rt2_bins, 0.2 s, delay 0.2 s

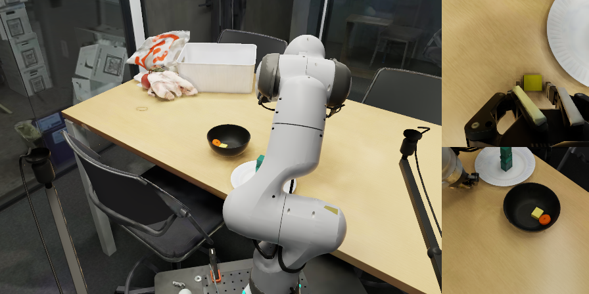R 540 -216 18, -41 0 -91, -1 100 0, 47. Camera -515 197 842, 81 -11 -57, -13 -99 -1

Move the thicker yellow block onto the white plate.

0 128 128 145 128 127 129 119
